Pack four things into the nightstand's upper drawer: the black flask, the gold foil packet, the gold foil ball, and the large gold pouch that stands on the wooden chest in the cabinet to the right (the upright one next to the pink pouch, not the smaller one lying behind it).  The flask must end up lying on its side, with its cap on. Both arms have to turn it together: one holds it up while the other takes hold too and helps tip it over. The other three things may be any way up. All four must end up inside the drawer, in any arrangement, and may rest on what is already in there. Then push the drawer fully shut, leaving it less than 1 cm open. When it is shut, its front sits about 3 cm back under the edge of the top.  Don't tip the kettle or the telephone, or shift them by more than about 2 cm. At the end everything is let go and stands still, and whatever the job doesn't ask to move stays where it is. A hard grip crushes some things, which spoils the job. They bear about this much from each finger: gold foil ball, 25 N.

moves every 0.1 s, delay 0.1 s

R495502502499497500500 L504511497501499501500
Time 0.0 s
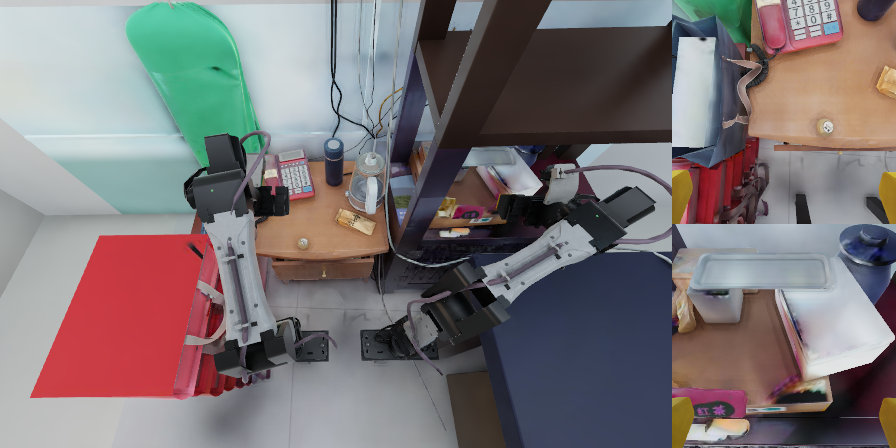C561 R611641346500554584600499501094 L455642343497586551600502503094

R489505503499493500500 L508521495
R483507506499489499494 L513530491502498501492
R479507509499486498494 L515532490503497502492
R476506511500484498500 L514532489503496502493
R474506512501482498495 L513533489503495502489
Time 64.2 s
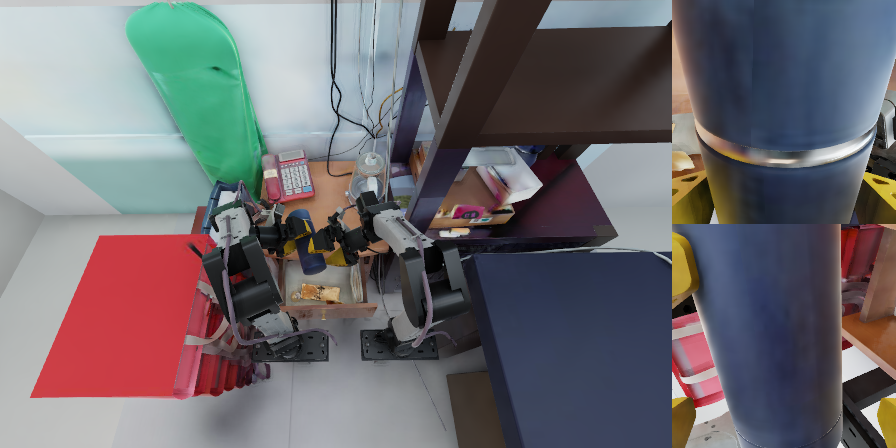C561 R490683327412543477543590504092 L478686342582552522549415517066

R527503501528491486494 L498503498
R526505496528491482493 L499505496497497504490
R528503495528491480500 L499507494494493505490
R528504494527492479494 L501509488490487507490
R529506493525493478500 L504511480484482508490
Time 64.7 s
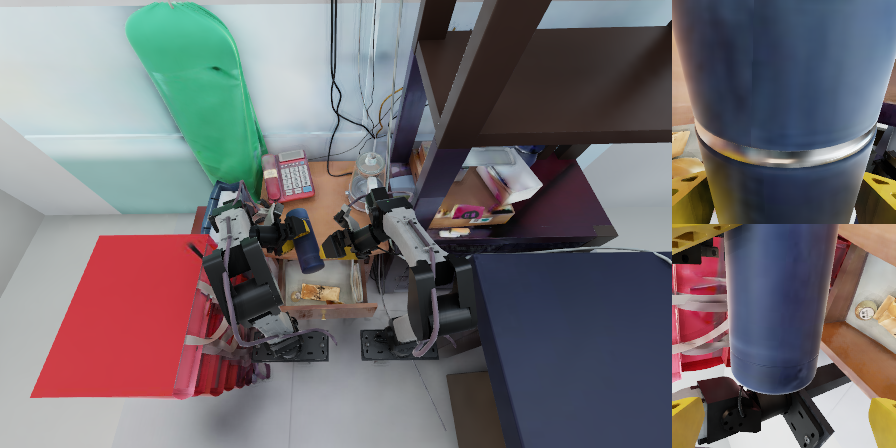C561 R497683326422561484553577535081 L476688343578557526554418518066

R530508492524493478494 L505514477480478508490
R531511489522493477500 L505516477479477508490
R531513487520493477494 L505519477477476507490
R531513487520493476500 L503520478478475508490
R531512487520493476494 L502521478478474509490
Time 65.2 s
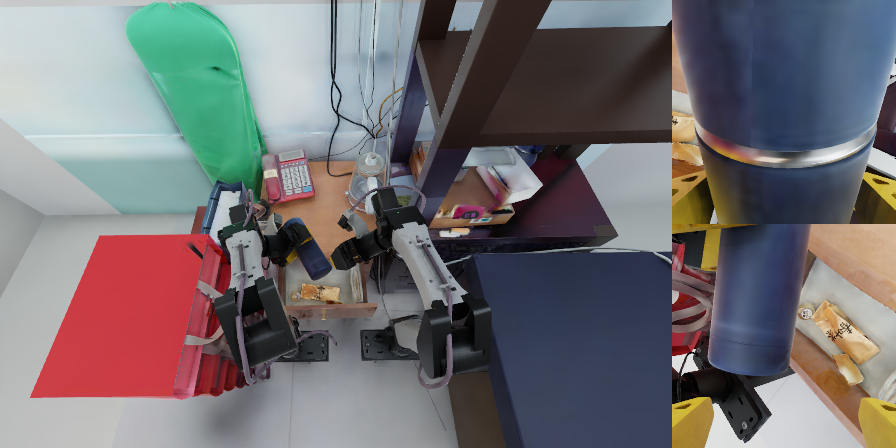C561 R505682323437578499563551558071 L478691337562571533557430543066

R531512487520493476500 L500521478479474509490
R531512488520494476494 L499522479480473510490
R531513488519494476500 L497523480481473511490
R529518485516492474486 L496523480481473512490
R528522481514491472488 L494523481482472512490
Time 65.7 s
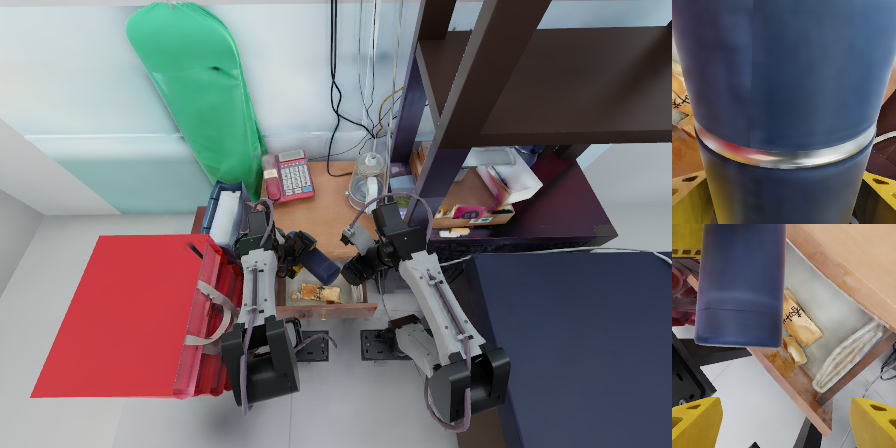C561 R512683318455588515564520574057 L480696331543584532550448569066

R523529476507491472482 L493523481483472513490
R521533473503492472484 L492523481484471514490
R518536473498494473482 L491523482484471515490
R517536473497496475483 L489524482484471515490
R515536476497497477482 L488530482485471516490
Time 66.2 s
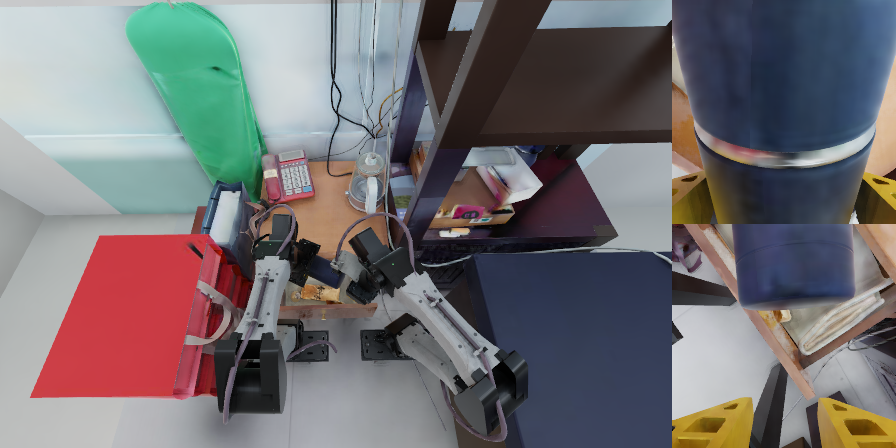C561 R513694305477597510551503586024 L481701327524594525535468588066

R514537477497497478485 L488537482484471516490
R511537482498497481489 L488545481484472517490
R508536487501497485500 L488547483486474518490
R507527494503499489500 L487539484489479516490
R506529495504498491496 L486537485491482515490
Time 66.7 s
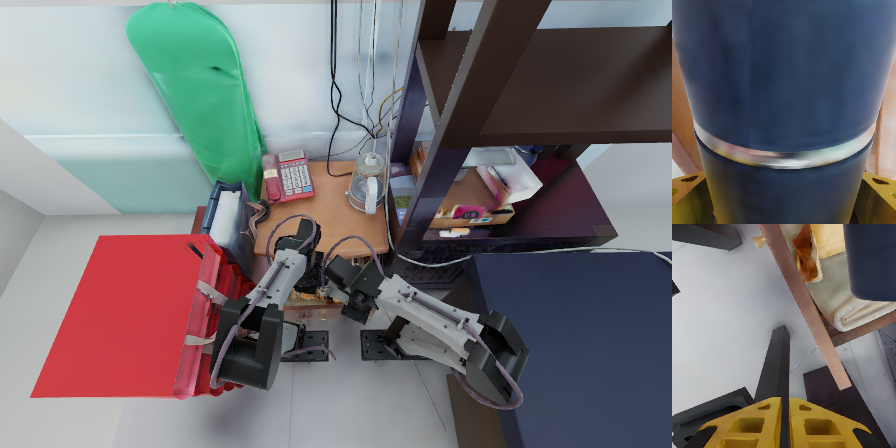C561 R513707295495600500541502591003 L482715321506600508514491599066

R502534496504496493500 L487538487494484514490
R503536494504495492500 L487540488495488512490
R505534494504495492500 L486539487495490511490
R508522499504498494500 L485535490497493509490
R511512503504500494500 L485533490498496508490
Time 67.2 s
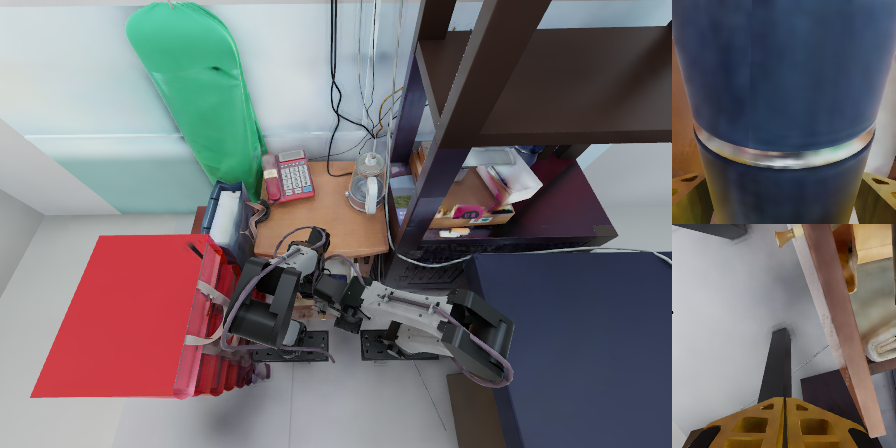C561 R509719292497600500533501594000 L482729322499600503502497600066

R511505505505501496500 L484530489498497508490
R510504506505501496500 L483527489497498508490
R510504506505501496500 L482524490497497508490
R510503506505501496500 L482523491498497507490
R508503505505501497500 L485513494500497506490
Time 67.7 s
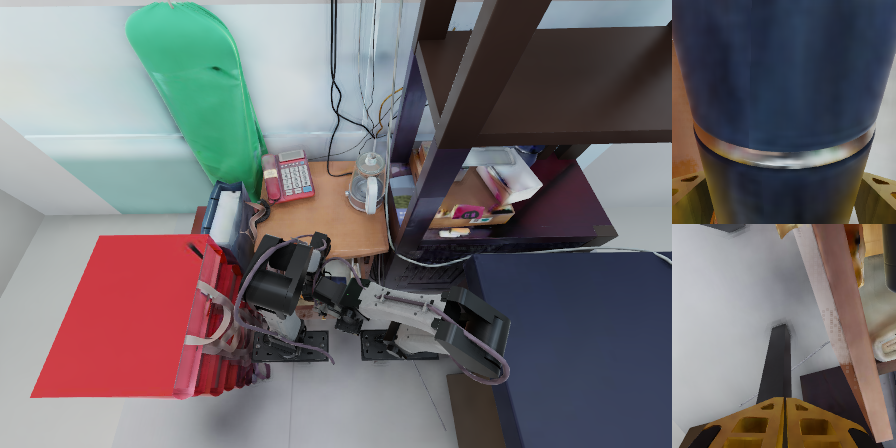C561 R510720292500600501534499594000 L482739324499600503501497600066

R505501504504500498500 L490504497501497505490
R502500503 L490502497501498505514
R500499502 L490502496501498505510
L490502496500498505506
L489502495500498505500
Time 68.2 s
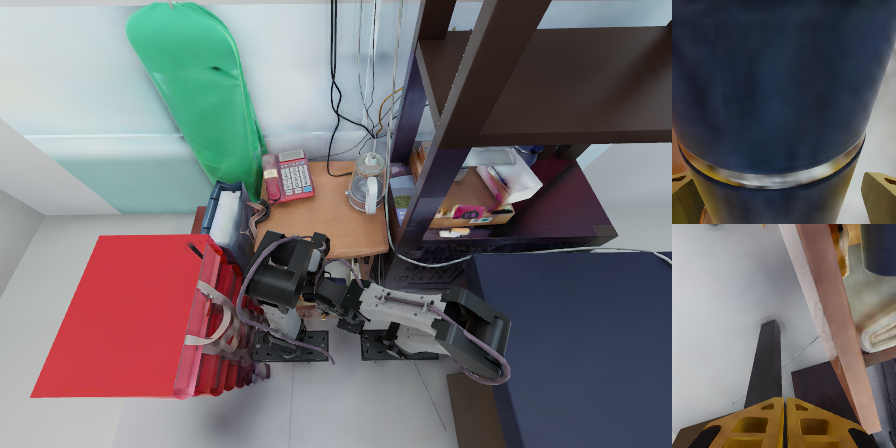C561 R512721293502600505534495594000 L482740324499600504501496600076

L489502495500498505500
L489502495500498505500
L490490501501498505500
L491478508503498504500
L494467511504498503500
L498463515505499501500
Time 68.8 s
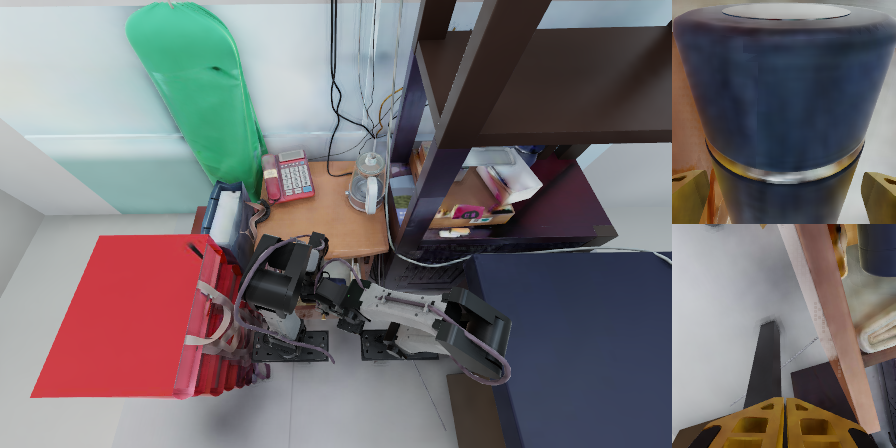C561 R512721293502600505534495594000 L480735324496600503499497600076

L498460511503499500500
L497457509501499500500
L495455511502501501504
L494459512503503501500
L494469510503504502500
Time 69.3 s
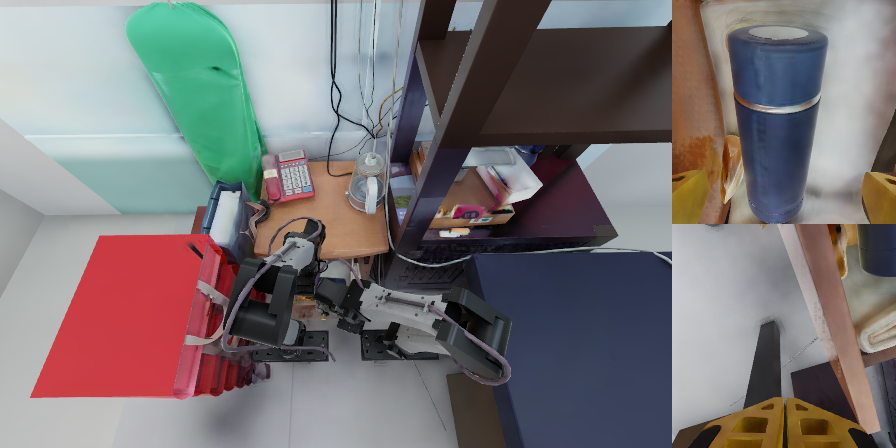C561 R512721293502600505534495594000 L478719325496600502497498600079

L493475508502505503509
L492478506500506503509
L491478507501506503500
L492480507501506502500
L495485506502505502500
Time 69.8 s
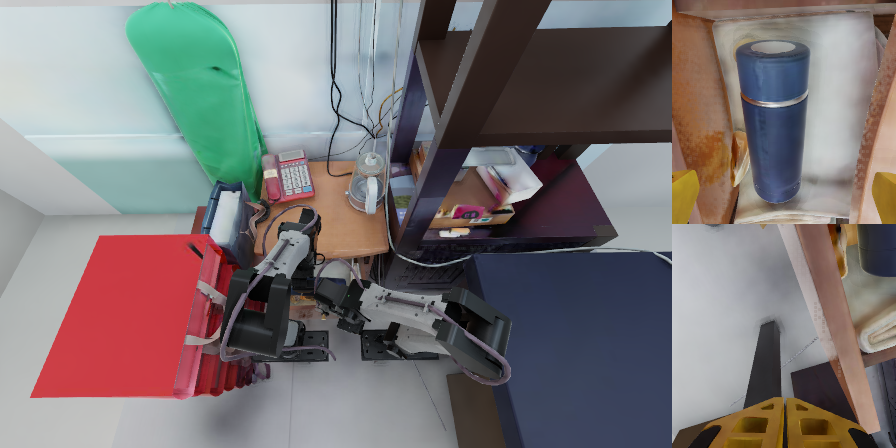C561 R512721293502600505534495594000 L476711326494600500501500600087

L496487506502505502507
L495487504501505502507
L495485505501505502500
L494485505501505502500
L495485505501504503500
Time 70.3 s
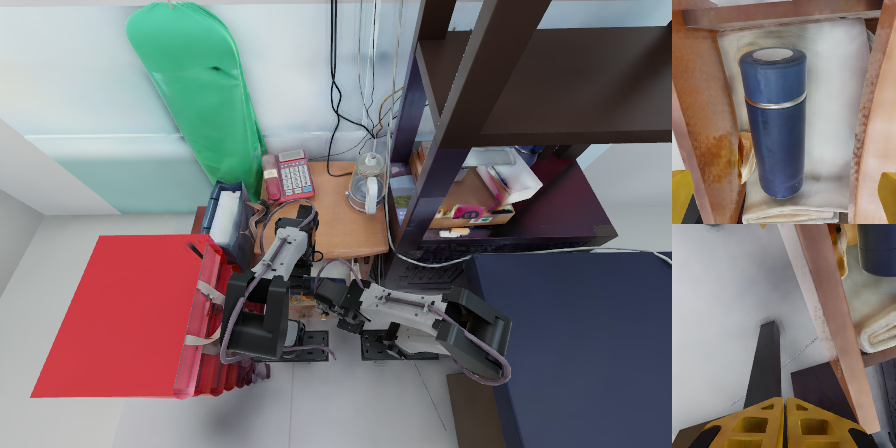C561 R512721293502600505534495594000 L475708326493600499504501600093

L495488505501504502500
L497491505502503502500
L497493504502503502500
L498493503502502502500
L498493503502502502500
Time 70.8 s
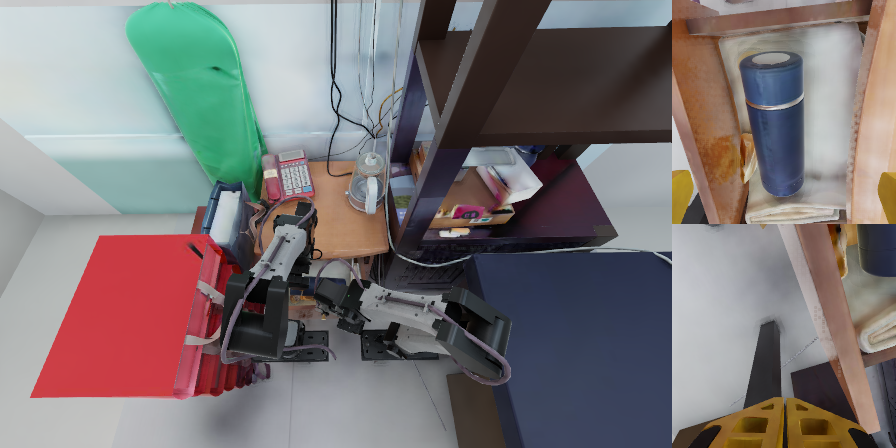C561 R512721293502600505534495594000 L474707326492600499506502600093

L498493503
L499495503
L499497502
hold
hold
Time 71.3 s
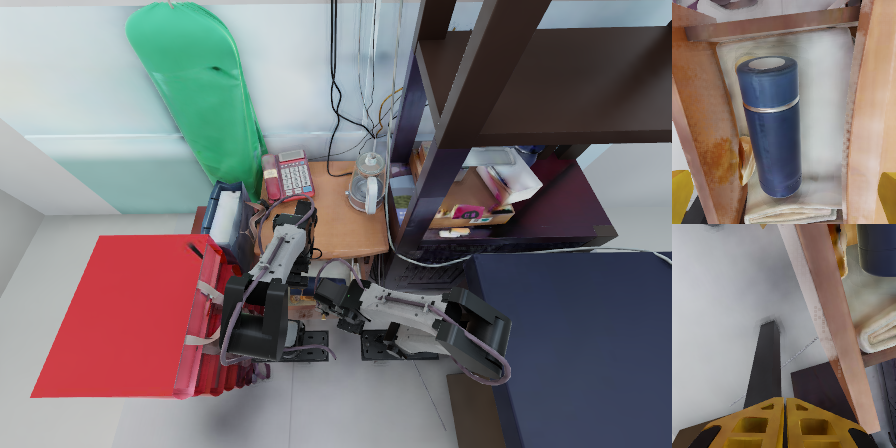C561 R512721293502600505534495594000 L473705327491600500507500600093

hold
hold
R498511500501496500500 L496495503500504501500
R495522501502491500500 L492491507501508503500
R496533500501487497500 L485485513503514505500
R499539499501484494500 L479482515503518507500
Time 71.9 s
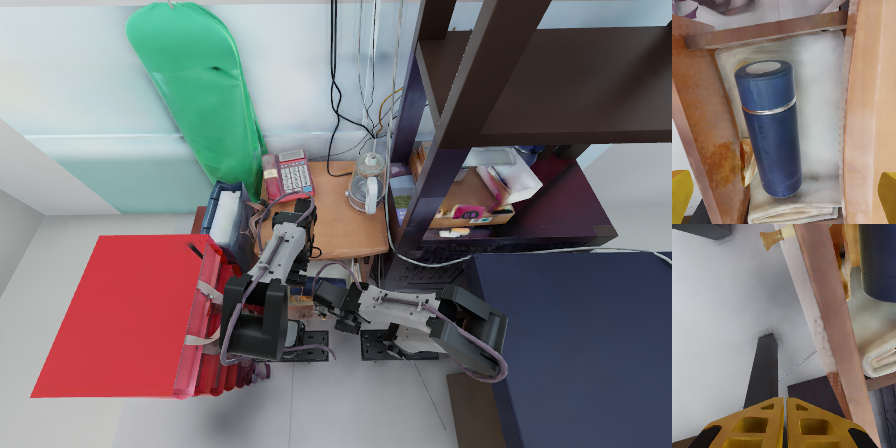C561 R508726294497600507528494596000 L472703329489599502514499599093

R500539505505483493500 L476479516503522509500
R501536512509482492500 L475479517503524510500
R502524525516486492500 L475479517503525510500
R503514536521490491500 L474478517503525511500
R501506548527494492500 L475478517502525511500
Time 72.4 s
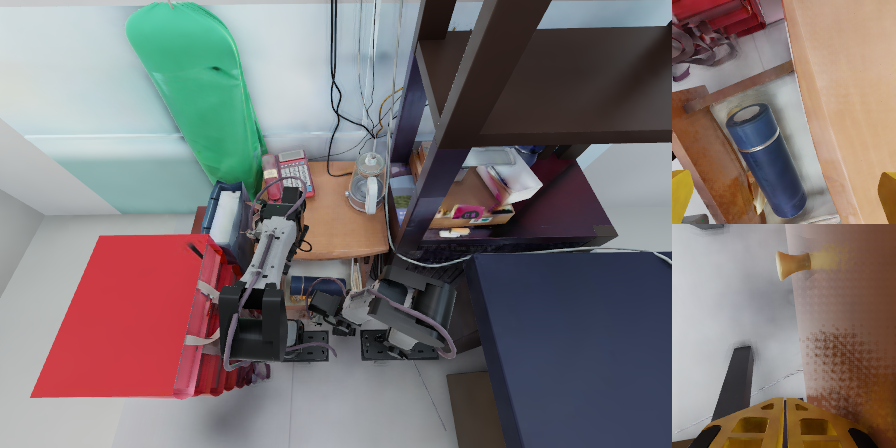C561 R504740298497598518506482598000 L461693337479597513542497591093

R499502557531496493500 L475478517502525511500
R499499560533498493500 L479483513501522509500
R502498561533500492500 L483487510501518507500
R504498562533502491500 L490492507501512505500
R505498561532504491500 L495496506501507503500
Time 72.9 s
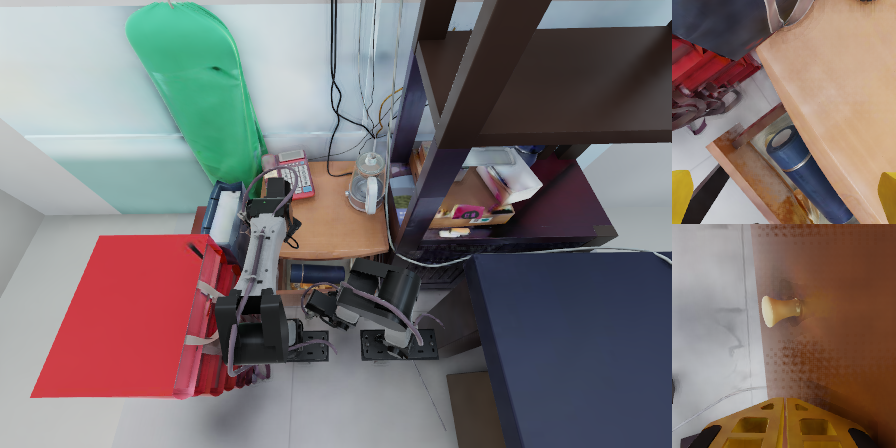C561 R499743316494586551500449586000 L455687340474595519562501579093

R506498559531506491500 L498498505501504502500
R505498558531507491500 L498498505
R504498557530508492500 L498498505
R503498555528508492500 L498498505
R504497548522507492500 L499499504
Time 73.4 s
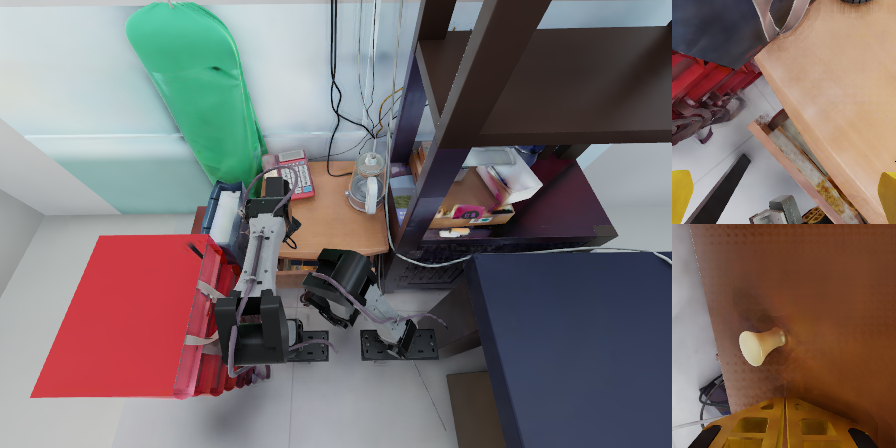C561 R497745333496565576502424565000 L455687341474594520564502577093

R505497542517507493500 L499500502
R506497536512505494500
R505497533510505495500
R505497531508505496500
R505497531507505497500
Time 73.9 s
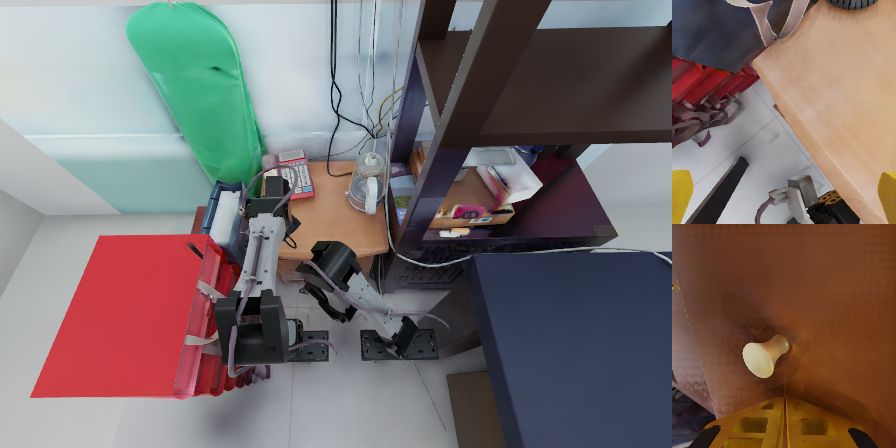C561 R497745344500554584500416554000 L454686341473594521564501577093

R505497524505505498500
R504498518504505499500
R504498513504504500500
R504498512504504500500
R504498512503505500500
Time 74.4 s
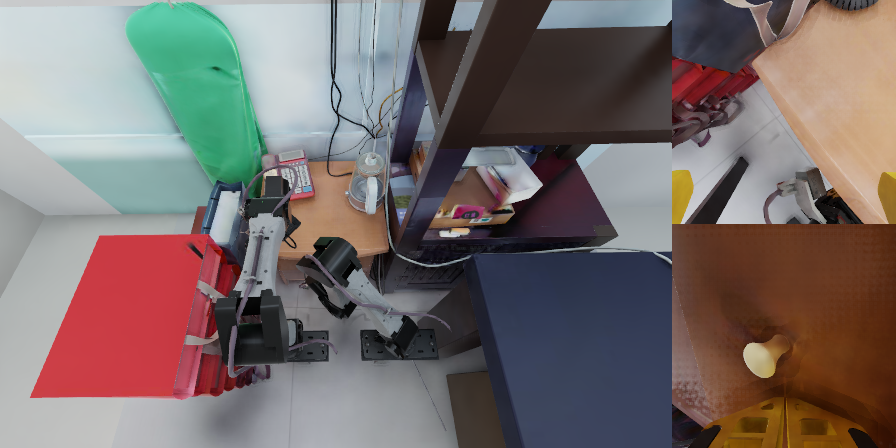C561 R497745347501552585498415552000 L454686341473594521564501577093

R504498511503505501500
R504498510503505501500
R504498507502504500500
R504494495500503500500
R505489484497502500500
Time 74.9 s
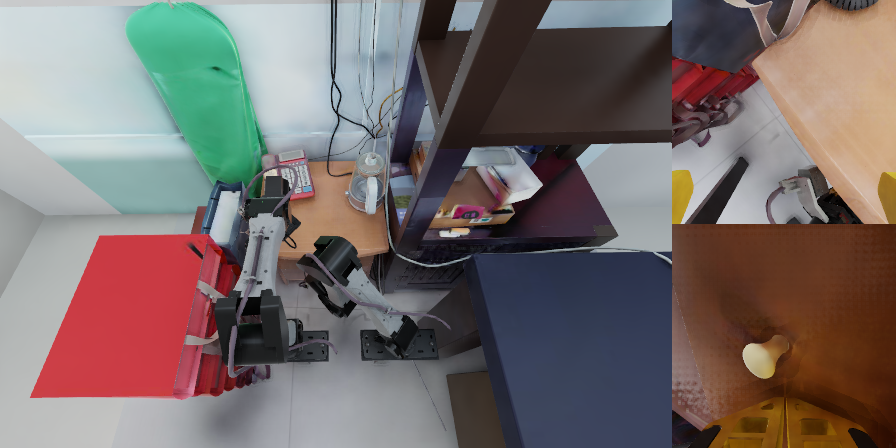C561 R497745348502552585498415552000 L454686341473594521564501577093

R505483472495501501500
R501478464494498504500
R500478459492497506514
R503478459490498507509
R502473463490500511521
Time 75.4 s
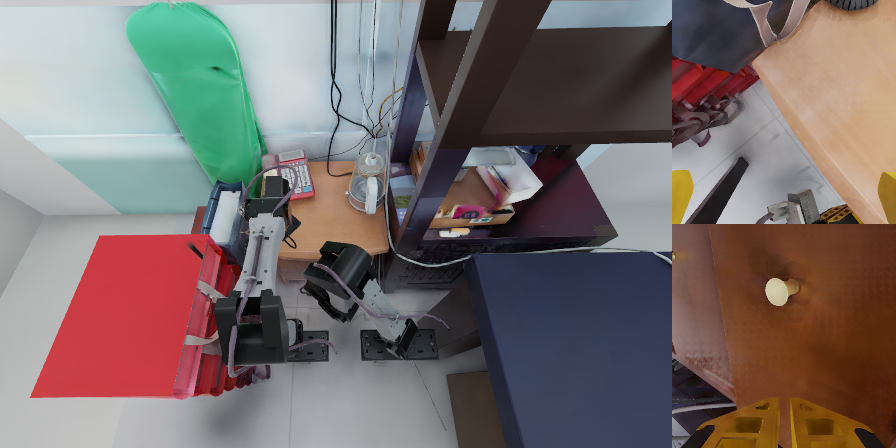C561 R502738336506560580494420560011 L454686341473594521564501577093

R501471466489501515515
R503470470487502517534
R504472473486502517526
R500483479489501515511
R500489480489501513526
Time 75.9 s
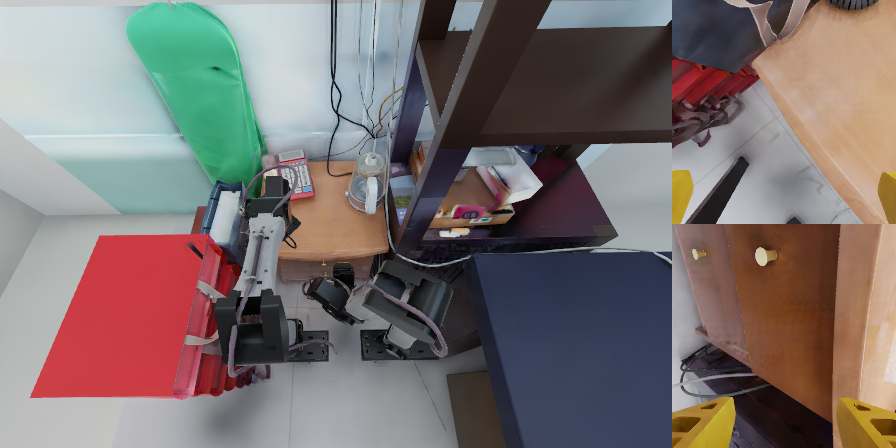C561 R503722328498568573508427568051 L454686341473594521564501577093

R506494479488500509526
R504490482489501510512
R501491485491501510500
R499497488492500507500
R497497490493500507518
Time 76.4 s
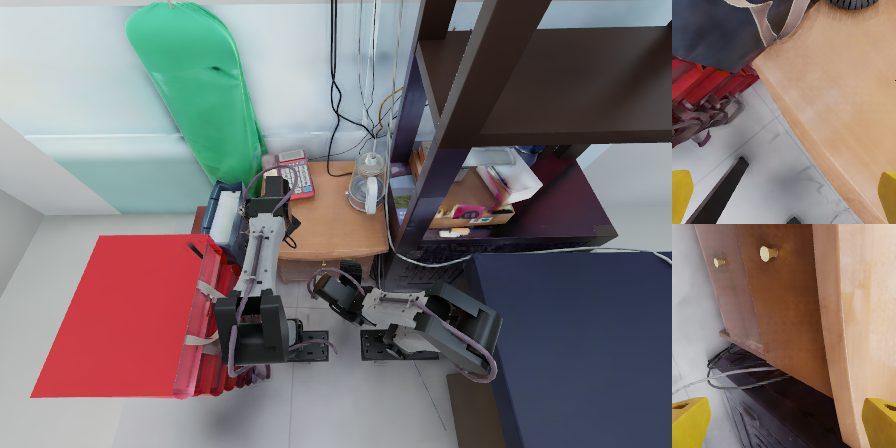C561 R507718324495575566514435574076 L454686341473594521564501577093

R497496490493500506518
R497494491494500506508
R496493492494500507500
R496494491494500507500
R496494491494500506500
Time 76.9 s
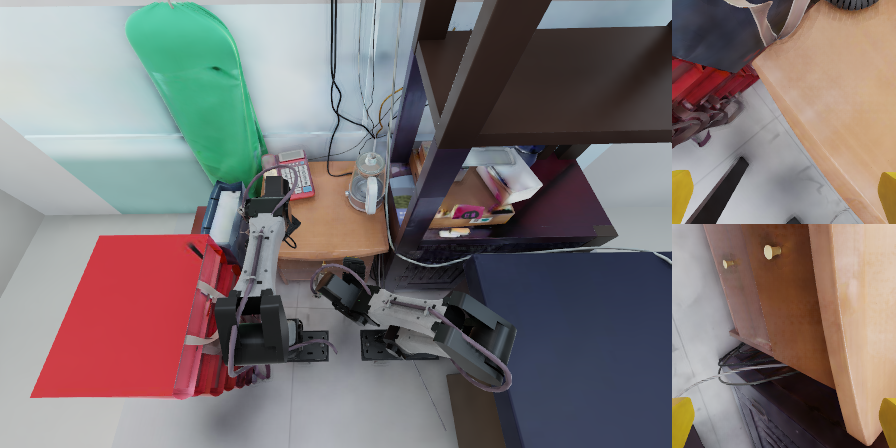C561 R508715322494577563517438577093 L454686341473594521564501577093

R496496492495499506500
R495499494496499505500
R496501494496499504500
R497503493496499502500
R497503493496499502500
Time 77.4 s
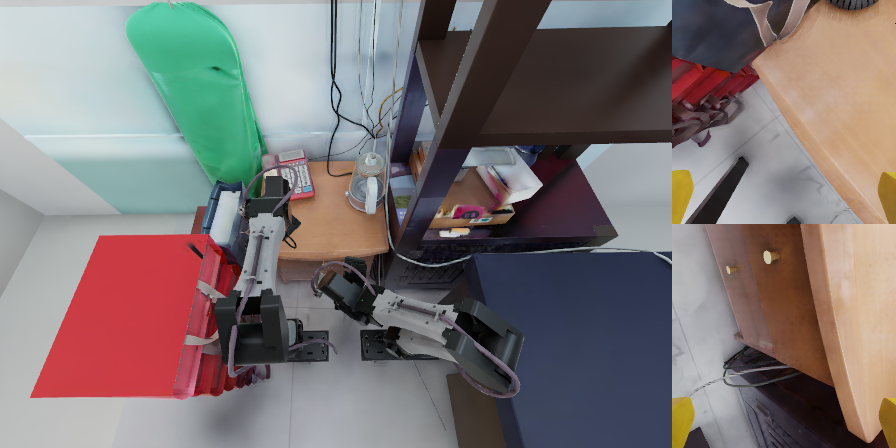C561 R508713322492578562519440577093 L454686341473594521564501577093

R497503493496499502500
R496501495497499502500
R496500496498499502500
R497499498
hold
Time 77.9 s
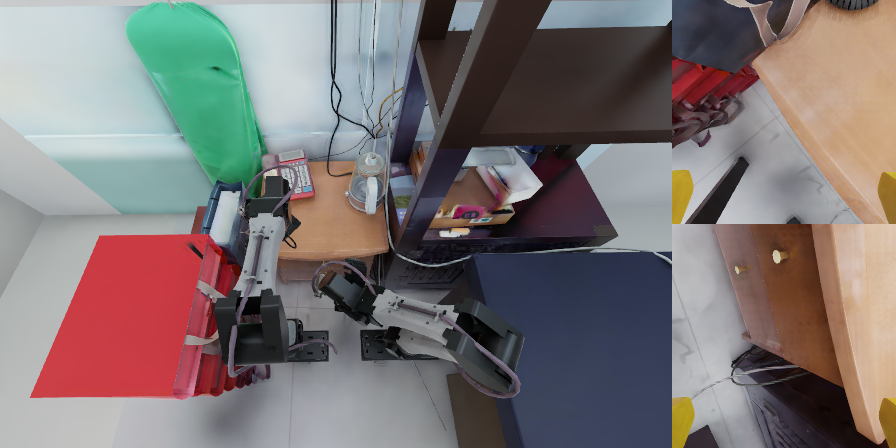C561 R507714320490580560520443580093 L454686341473594521564501577093

hold
hold
hold
hold
hold
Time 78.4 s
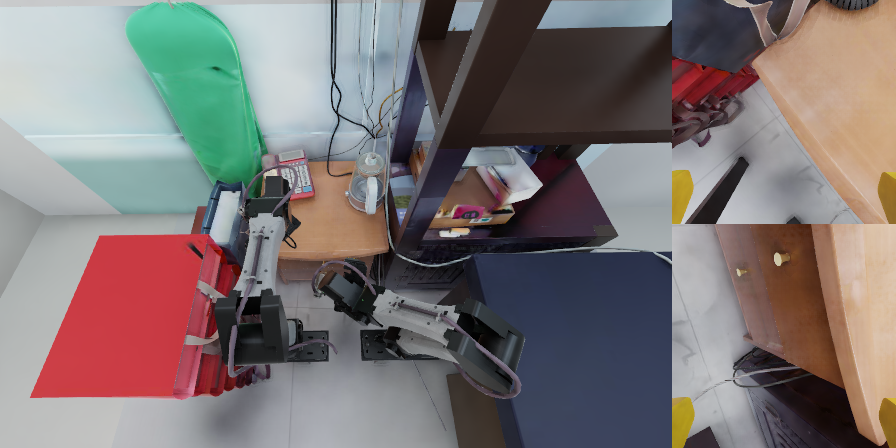C561 R507714320490580560520443580093 L454686341473594521564501577093

hold
hold
hold
hold
hold
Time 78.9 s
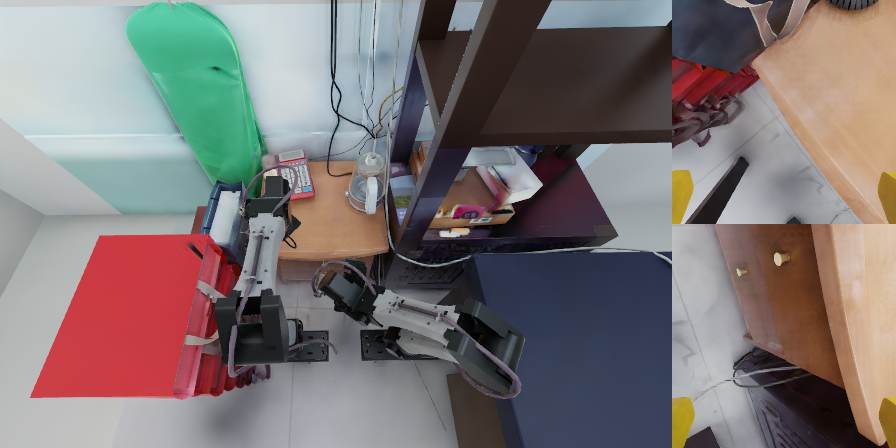C561 R507714320490580560520443580093 L454686341473594521564501577093

hold
hold
hold
hold
hold
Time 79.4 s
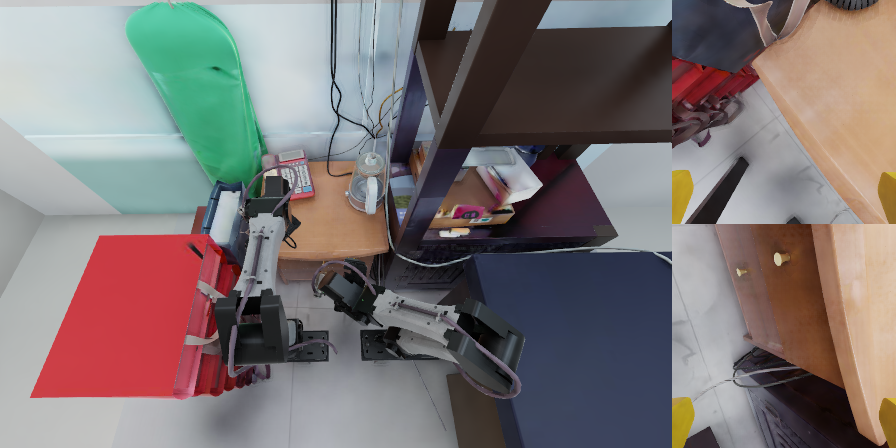C561 R507714320490580560520443580093 L454686341473594521564501577093

done
